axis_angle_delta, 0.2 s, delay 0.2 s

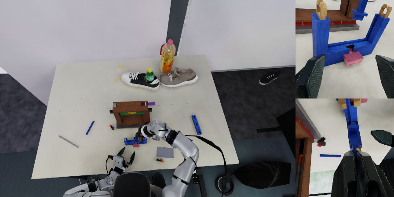R 295 2 128, 0 56 -83, -99 11 8, 4. L 232 49 62, 87 -46 -18, -43 -88 19, 59. Camera 36 -40 1035, 47 -3 -88, -5 -100 1

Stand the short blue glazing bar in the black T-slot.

right position: -0.7 0.5 -2.6; rotation: -0.41 -0.34 0.85 10.5; gripper: 0.0
left position: 0.0 0.0 0.0; gripper: 6.0
